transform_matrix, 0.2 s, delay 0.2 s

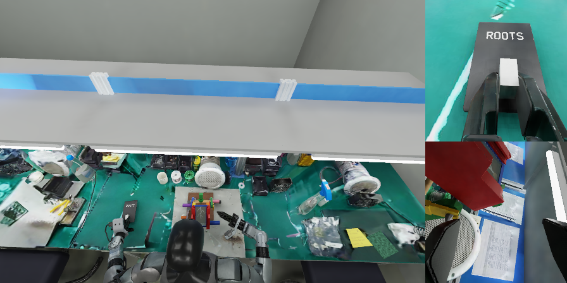R 240 -102 188, 42 91 -1, -27 13 95, 71. L 215 425 39, 89 19 -42, 20 -98 0, 14. Camera -48 -66 1090, 64 3 -76, 7 -100 2
right matrix: -0.870 -0.266 0.415 0.240 0.394 0.131 0.910 -0.102 -0.297 0.955 -0.009 0.188; gripper: 0.071
left matrix: 0.411 0.203 0.889 0.215 0.083 -0.979 0.186 0.425 0.908 -0.003 -0.419 0.039; gripper: 0.014

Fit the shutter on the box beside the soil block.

right matrix: -0.870 -0.266 0.415 0.240 0.394 0.130 0.910 -0.102 -0.296 0.955 -0.008 0.189; gripper: 0.072
left matrix: 0.390 0.268 0.881 0.219 0.111 -0.964 0.243 0.399 0.914 0.003 -0.405 0.048; gripper: 0.000
